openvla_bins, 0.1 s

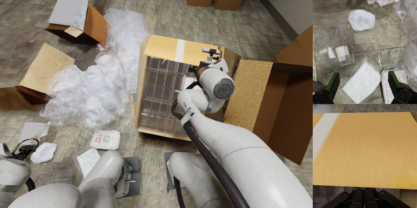R 242 -220 651, 5 -51 86, 99 13 2, 0. L -700 306 586, -40 31 86, 20 -89 41, 91. Camera 1110, 6 -43 -90

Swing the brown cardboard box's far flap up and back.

130 116 116 128 128 128 0 122 140 128 128 126 122 254
